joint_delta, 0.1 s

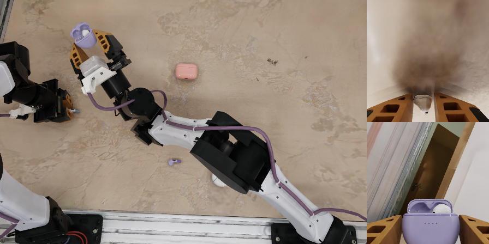R joints 59 149 101 75 19 -35, 391 234 210, 72 55 43, 41 -83 38, 49. L joints 15 104 60 -49 20 -84, 298 326 13, 5 -34 -94, 99 15 0, 15. Camera 18 16 802, 31 0 -95, 4 -100 1

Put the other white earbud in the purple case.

R500500500500500500493 L500479527436500500497
